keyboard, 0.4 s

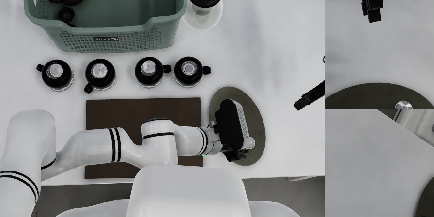R 327 899 240, -25 96 -15, -81 -29 -50, 28. L 187 963 158, 60 79 12, 20 1 -98, 38. Camera 1014, 0 97 24, 100 0 0

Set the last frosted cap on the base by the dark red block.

R> x1 L> d19 f20 w2
